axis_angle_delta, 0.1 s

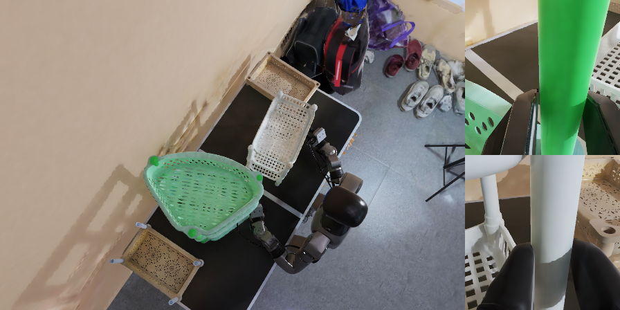R 278 -323 135, 97 -25 -4, -25 -97 0, 19. L 309 84 158, 70 -69 -17, -70 -71 -1, 22. Camera 240 350 1669, 15 -24 -96, -84 -54 0

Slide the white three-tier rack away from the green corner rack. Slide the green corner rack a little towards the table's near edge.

right position: -1.2 0.2 0.0; rotation: 0.07 -0.72 -0.69 0.7; gripper: 0.0
left position: -0.7 1.0 -0.1; rotation: 0.03 0.00 -1.00 2.0; gripper: 0.1
